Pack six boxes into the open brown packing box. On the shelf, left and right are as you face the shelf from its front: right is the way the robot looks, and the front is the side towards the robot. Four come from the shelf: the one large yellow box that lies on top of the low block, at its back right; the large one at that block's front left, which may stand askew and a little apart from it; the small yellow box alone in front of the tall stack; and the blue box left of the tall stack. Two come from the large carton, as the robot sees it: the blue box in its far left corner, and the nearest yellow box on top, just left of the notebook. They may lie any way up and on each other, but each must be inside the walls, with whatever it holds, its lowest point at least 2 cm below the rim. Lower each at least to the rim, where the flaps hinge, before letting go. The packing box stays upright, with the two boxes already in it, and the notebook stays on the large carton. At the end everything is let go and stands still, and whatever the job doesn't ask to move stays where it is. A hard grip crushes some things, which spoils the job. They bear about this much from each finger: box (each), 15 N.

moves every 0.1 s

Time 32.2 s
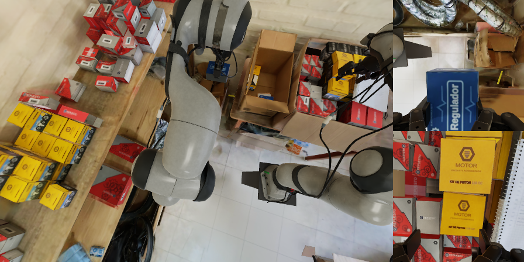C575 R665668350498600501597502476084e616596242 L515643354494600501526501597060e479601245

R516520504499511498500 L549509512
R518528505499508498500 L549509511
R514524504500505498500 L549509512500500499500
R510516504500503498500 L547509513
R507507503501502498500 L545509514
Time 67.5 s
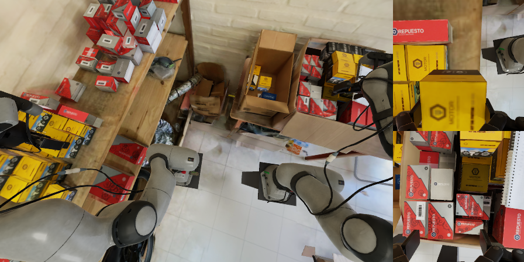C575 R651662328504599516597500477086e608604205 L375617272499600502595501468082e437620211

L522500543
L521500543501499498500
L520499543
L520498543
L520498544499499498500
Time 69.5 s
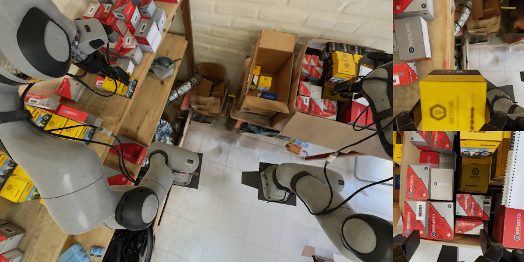C575 R651662328504599516597500477086e608604205 L420618329502599513595502468082e439610223

L533512529500499498500
L533513527499498498500
L534513525500498497500
L535514524500498497500
L535514523500498497500
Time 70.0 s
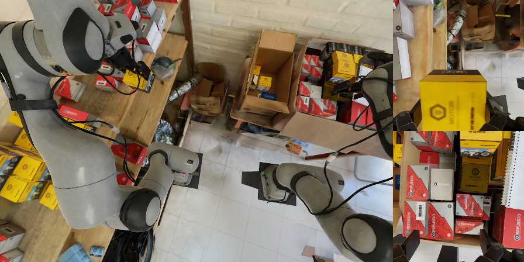C575 R651662329504599516597500477086e608604205 L436622336503599515595502469082e440609223

L536514521
L537514520
L537514519500499498500
L537514519
L537514519500499497500
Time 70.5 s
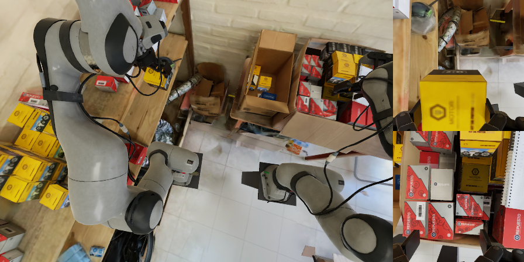C575 R651662329504599516597500477086e608604205 L454626341502599517595503470082e442609223

L536514518500499497500
L536514519500499497500
L537514519500499497500
L537513519500499497500
L537513520499499497500
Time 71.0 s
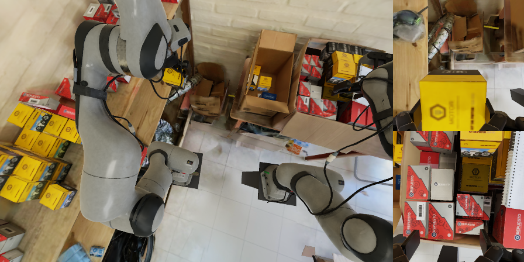C575 R651662329504599516597500476086e608604205 L471631344503598520595503470082e443608224

L537513522499499497500
L537513523499499496500
L538513525499499497500e516486520
L538514525498498497500e517485522
L538513525498498497500
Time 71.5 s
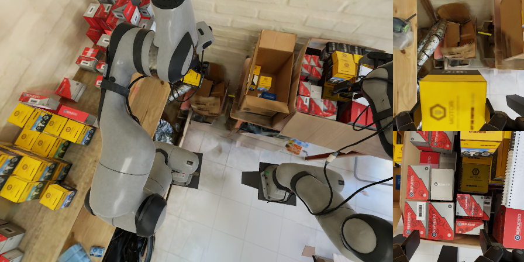C575 R651662329504599516597500476086e608604205 L488635346504597523595503470082e445607225

L538513527498498497500
L537513528498499497500
L537513528498499497500
L538513528498499497500
L539513527498499497500
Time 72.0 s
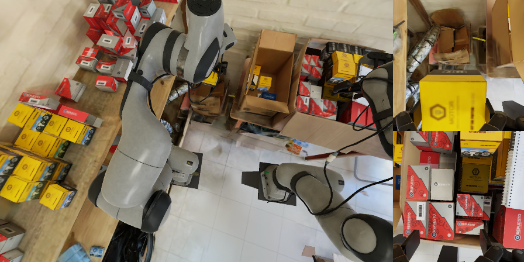C575 R651662329504599516597500476086e608604205 L505640350504597526596503471082e449604230

L540513527498499497500
L540512528498499497500
L540512529498498497500
L540511530497498497500
L541510531497499496500
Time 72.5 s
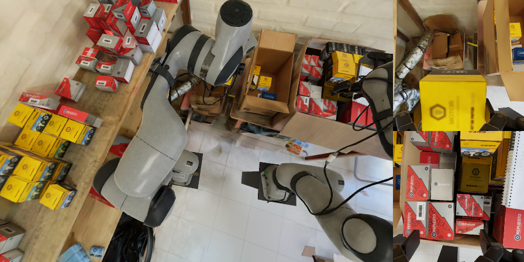C575 R651662329504599516597500476086e608604205 L522645353505596529596504472082e453602235

L542509532497499496500
L542509533497499497500
L543510533497499497500
L543510534497499497500
L542510535497498498500
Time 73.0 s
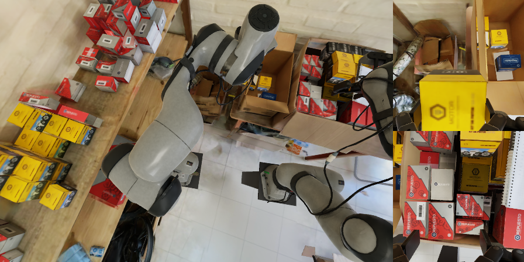C575 R651662329504599516597500476086e608604205 L540649355507595530596502472082e458599244

L541509537497498498500
L540509539497498499500
L539509540
L539509542497499500500
L540509542497499500500
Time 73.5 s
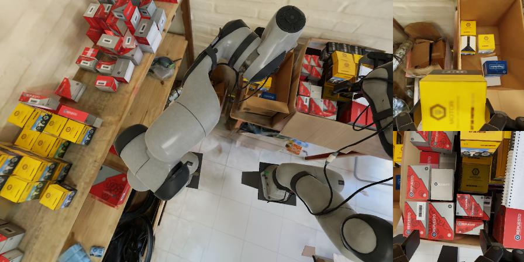C575 R651662329504599516597500476086e608604205 L558653358508595530596501472082e465597255

L540509543497498500500
L541510544497498500500
L541511545497498500500
L541512545497498500500
L540513546496498500500
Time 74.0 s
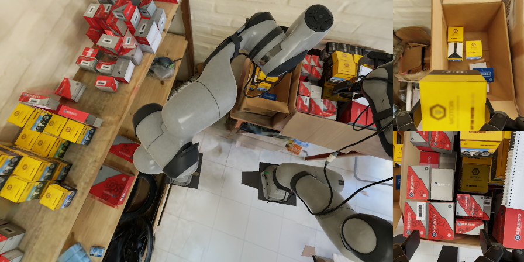C575 R651662329504599516597500476086e608604205 L576655361509595531596500471082e473597269

L540515547496498501500
L537516547496498501500
L534522551496497501500
L531527554495497501500
L528531557495497502500
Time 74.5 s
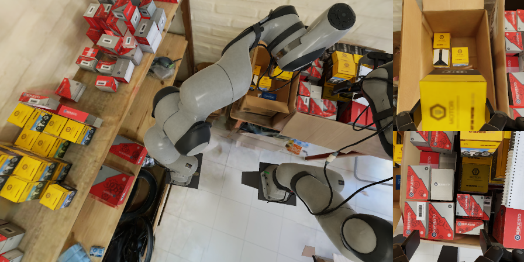C575 R651662329504599516597500476086e608604205 L593658366511594531595499470082e482602284

L521538561496497502500
L516543564496497502500
L510547565497496503500
L504549567497496503500
L498539559498496502500
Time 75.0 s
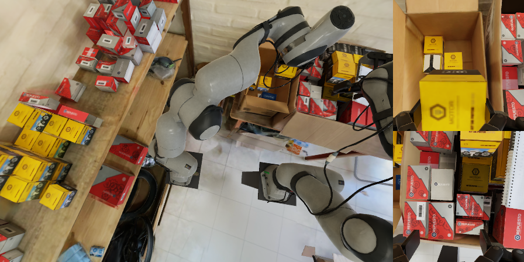C575 R651662329504599516597500476086e608604205 L603669375510595529596499470082e491610296

L496541559498497502500
L495542561499497502500
L494547564499497502500
L492541557499497502500
L493546558499498503500
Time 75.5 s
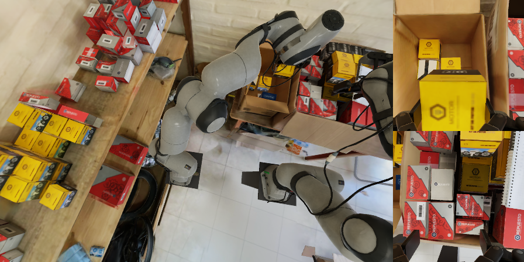C575 R651662329504599516597500476086e608604205 L606679383511595528596498471082e495616303

L493548560500498503500
L492554560499498504500
L490547554499498503500
L489552553498498504500
L488554553498499504500
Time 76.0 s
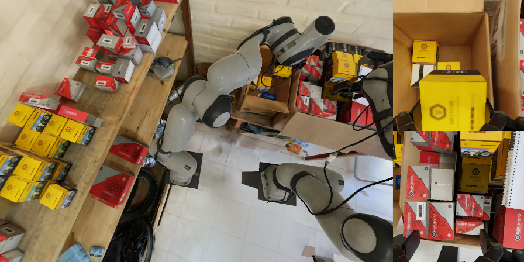C575 R651662329504599516597500476086e608604205 L609690389510596527596497472082e500623308

L486560551496499506500
L485551547497499505500
L484555545496500506500
L482558543495500507500
L480563541494500508500
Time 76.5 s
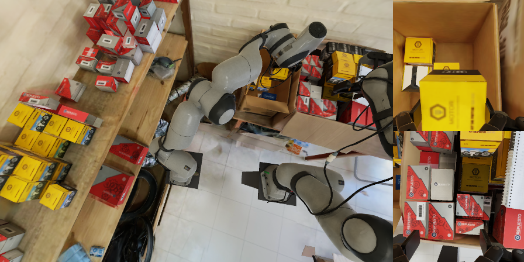C575 R651662329504599516597500476086e608604205 L611703393508597522596498473082e504631313

L480565540494500508500
L480563538494500507500
L479557537495500507500
L478546535496500506500
L477540533497500506500
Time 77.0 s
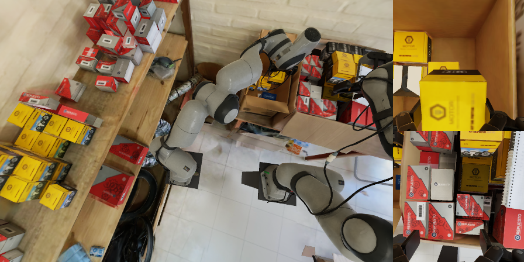C575 R651662329504599516597500476086e608604205 L613713395506598518596499473082e509640316

L500500500500500500500
L500500500
hold
L496504505
L497504506
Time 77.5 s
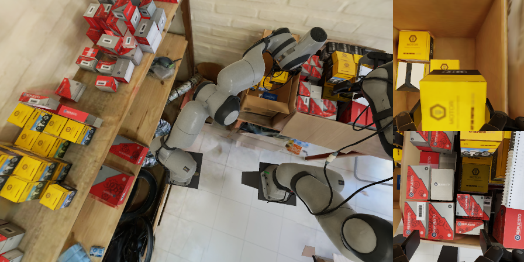C575 R651662329504599516597500476086e608604205 L614709392505598519596500473082e510638315

L497508507
L497510508
L498512508
L498513508
L498513508
L498513508
L490513512
L483512515
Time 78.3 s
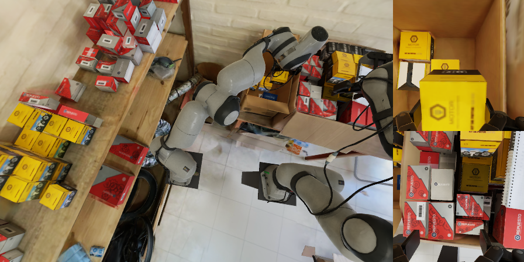C575 R651662329504599516597500476086e608604205 L614708392505598520596500473082e509638314

L476514520
L470517525
L469526531496500502500
L468536537495500504500
L470544541494500506500
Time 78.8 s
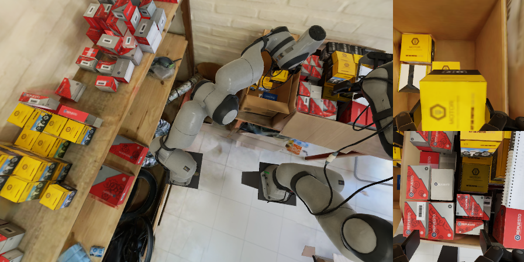C575 R651662329504599516597500476086e608604205 L613708394507598520596499473082e508637315

L473551544493501507500
L477555542494501506500
L480556539495501504500
L481552533496500503500
L479546529497500504500
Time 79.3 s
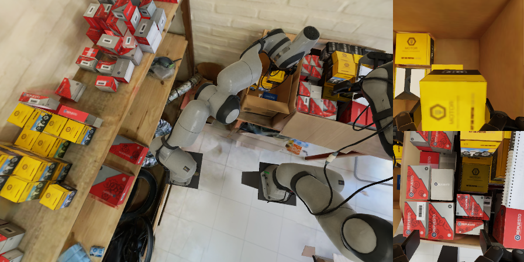C575 R651662329504599516597500476086e608604205 L613716398505599516596499472082e511645317

L476546529498500504500
L476549528498500504500
L476552528498500504500
L476553528498500504500
L476556528498500504500
L476559528498500504500
L476561528498500504500
L476561528498500504500
L476561528498500505500
L476561528498500505500
L476561528498500505500
L476561528498500505500
L476561528498500505500
L476561528498500505500
L476561528498500505500
L476561528498500505500
L476561528498500505500
L476561528498500505500
L476561528498500505500
L476561528498500505500
L500500500500500500500
hold
L498502501
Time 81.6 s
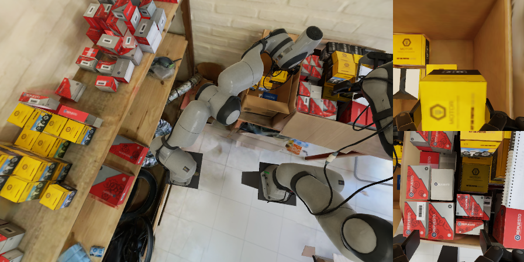C575 R651662329504599516597500476086e608604205 L616713396507598517596499471082e512644316

L488510507
L489512510
L490517512497499500500e498510508
L490518512497499500500
L490518512497499500500
L490514512497499500500
L489510512497499500500
L488505511497499500500
L487501511497499500500
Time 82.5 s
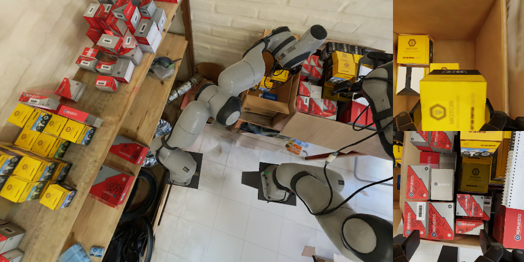C575 R651662329504599516597500476086e608604205 L615709395506598519596500471082e511642315

L484501512497499500500
L482503513497499500500
L477507515496499500500
L473512516496499501500
L469517520496498502500
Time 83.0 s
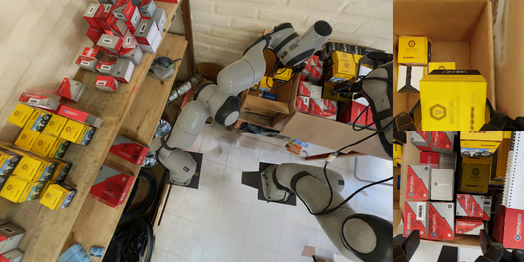C575 R651662329504599516597500476086e608604205 L617703393508598519595498470082e510639314

L464521524496497503500
L463523526496497503500
L462523526496498502500
L464523524497498502500
L464522524497498502500
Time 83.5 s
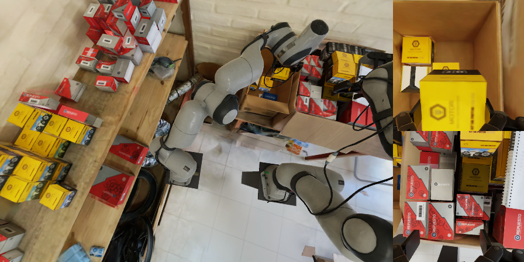C575 R651662329504599516597500476086e608604205 L614703394508598519595498470082e508637315

L463521523497498503500
L465521522496498503500
L467521522496498503500
L470521522496498502500
L471522522496498502500
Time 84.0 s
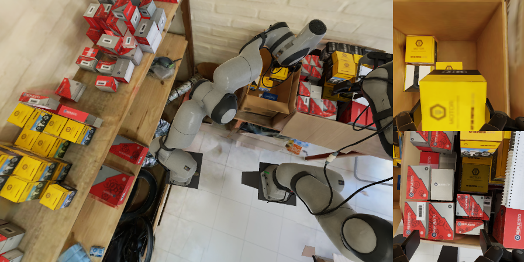C575 R651662329504599516597500476086e608604205 L612703394508598519595498470082e506635315

L472522522496498502500
L472522523497498502500
L475519521497499502500
L484514515
L494507508
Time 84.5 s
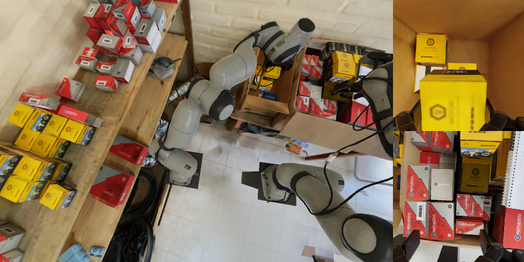C575 R651662329504599516597500476086e608604205 L603708400506599516596499473082e503635317

L503503502
L507501499
L507500499
L504500501
L502499503
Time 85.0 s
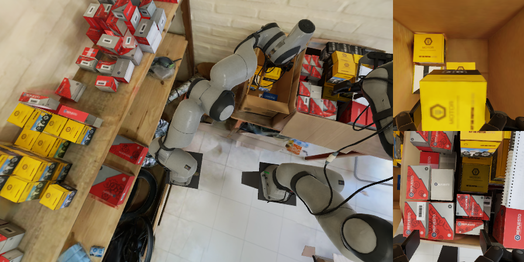C575 R651662329504599516597500476086e608604205 L605709399506599516596499471082e504635317

L501499504
L500499504
L500500502
hold
hold
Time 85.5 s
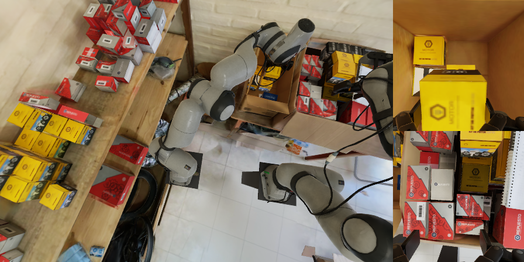C575 R651662329504599516597500476086e608604205 L605709400506599516596499472082e504636318

hold
hold
hold
L498499500
L498499500
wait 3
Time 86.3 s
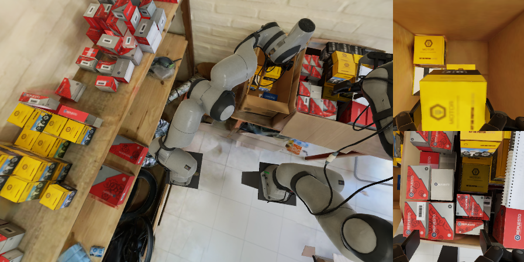C575 R651662329504599516597500476086e608604205 L605709400506599516596499472082e505636318

hold
L500504501500500501500
L501507502500500502500
L503511503500500503500
L505514505501500503500
L506512505
L505512507502500502500
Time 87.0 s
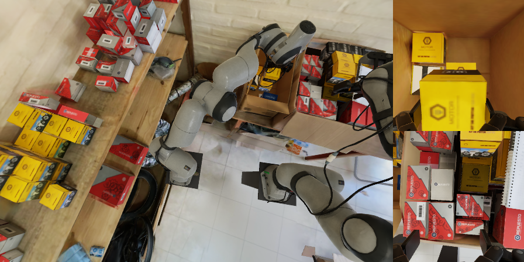C575 R651662329504599516597500476086e608604205 L606712399503599514596501472082e507639318

L503510508502500503500
L502509508502500503500
L502507508502500502500
L503507508
L502508508
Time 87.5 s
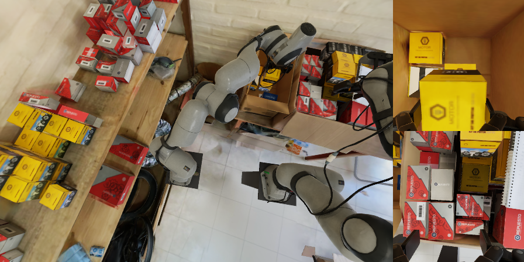C575 R651662329504599516597500476086e608604205 L607715400502599514596502472082e509643318

L502507508
L501505507
L501503506
L500502505
L499501505
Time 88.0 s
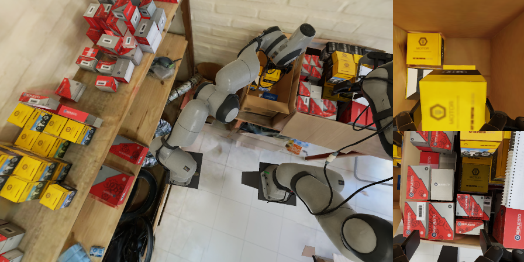C575 R651662329504599516597500476086e608604205 L607717401502599514596502472082e510645319

L499501505
L499500505
L499501504
L500501502
hold
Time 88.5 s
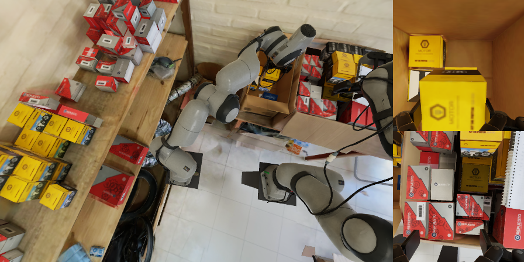C575 R651662329504599516597500476086e608604205 L607717402501599516596504472082e510646319

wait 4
L500506500
L500512501
L501518502
L502521502
L503517502
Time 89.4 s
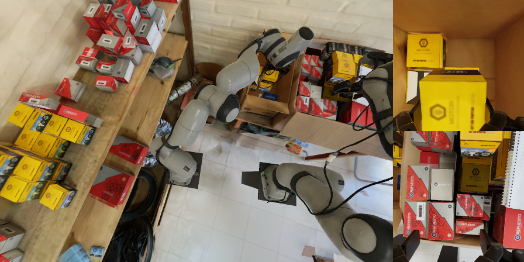C575 R651662329504599516597500476086e608604205 L606721402500599515596505471082e511647319

L503514502
L503511502
L503509502
L502506501
L503507501
